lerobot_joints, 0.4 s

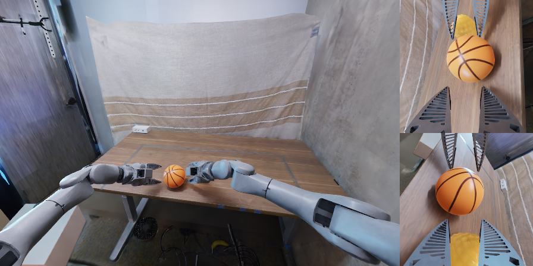R joints -5 -24 -64 -79 -19 -21 26, 729 75 69, 64 48 -59, 67 2 75, 70. L joints 26 44 24 -72 24 -16 -38, 722 241 70, 67 -45 -59, -67 -3 -74, 70. Base. Camera 46 26 648, 90 -1 -44, -1 -100 -1
{"right_j1.pos": -4.9, "right_j2.pos": -24.0, "right_j3.pos": -64.4, "right_j4.pos": -79.0, "right_j5.pos": -19.1, "right_j6.pos": -21.1, "right_j7.pos": 26.2, "right_grip.pos": 59, "left_j1.pos": 25.6, "left_j2.pos": 43.7, "left_j3.pos": 24.4, "left_j4.pos": -72.3, "left_j5.pos": 24.0, "left_j6.pos": -15.9, "left_j7.pos": -38.2, "left_grip.pos": 58, "forward.pos": 0.0, "left.pos": 0.0, "turn_left.pos": 0.0}

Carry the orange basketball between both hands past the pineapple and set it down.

{"right_j1.pos": -4.8, "right_j2.pos": -21.1, "right_j3.pos": -65.6, "right_j4.pos": -75.6, "right_j5.pos": -19.1, "right_j6.pos": -20.9, "right_j7.pos": 24.5, "right_grip.pos": 58, "left_j1.pos": 25.7, "left_j2.pos": 42.0, "left_j3.pos": 25.5, "left_j4.pos": -72.5, "left_j5.pos": 25.7, "left_j6.pos": -14.5, "left_j7.pos": -36.8, "left_grip.pos": 58, "forward.pos": -0.2, "left.pos": 0.1, "turn_left.pos": 0.0}
